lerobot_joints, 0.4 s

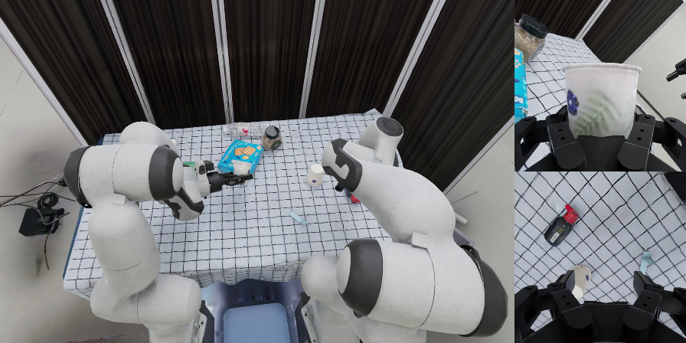R joints -13 -30 -4 -161 8 138 65, 365 -337 228, 16 9 -98, -74 67 -6, 70. L joints -8 17 1 -145 -110 109 75, 466 -2 149, 31 -93 -21, -66 -37 66, 57. Camera -188 -7 1114, 57 -3 -82, -7 -100 -1
{"right_j1.pos": -12.9, "right_j2.pos": -30.0, "right_j3.pos": -4.3, "right_j4.pos": -161.2, "right_j5.pos": 7.9, "right_j6.pos": 138.1, "right_j7.pos": 65.2, "right_grip.pos": 82, "left_j1.pos": -7.6, "left_j2.pos": 16.7, "left_j3.pos": 1.1, "left_j4.pos": -144.7, "left_j5.pos": -110.1, "left_j6.pos": 108.8, "left_j7.pos": 74.8, "left_grip.pos": 67}

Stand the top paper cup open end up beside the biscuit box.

{"right_j1.pos": -14.6, "right_j2.pos": -16.2, "right_j3.pos": -8.3, "right_j4.pos": -161.5, "right_j5.pos": 19.7, "right_j6.pos": 157.7, "right_j7.pos": 74.5, "right_grip.pos": 82, "left_j1.pos": -1.7, "left_j2.pos": 21.0, "left_j3.pos": 8.2, "left_j4.pos": -145.4, "left_j5.pos": -99.0, "left_j6.pos": 100.9, "left_j7.pos": 112.9, "left_grip.pos": 67}
